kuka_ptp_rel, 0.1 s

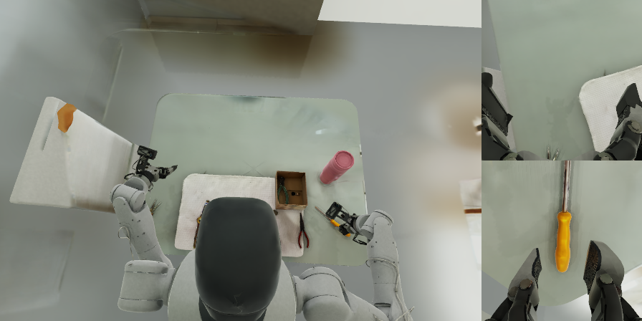R joints -118 -33 117 -105 -40 -52 64, 267 -453 68, 16 21 -97, 80 -60 0, 51. L joints 82 -86 -117 -118 60 -34 -70, 461 340 220, 80 -23 -56, -27 -96 2, 121. Camera 65 -16 1336, 35 2 -94, 6 -100 0

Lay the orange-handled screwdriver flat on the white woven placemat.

R: PTP_REL {A1 0.12, A2 -0.06, A3 -0.23, A4 0.15, A5 -0.15, A6 0.07, A7 -0.16}
R: GRIP(50.2)
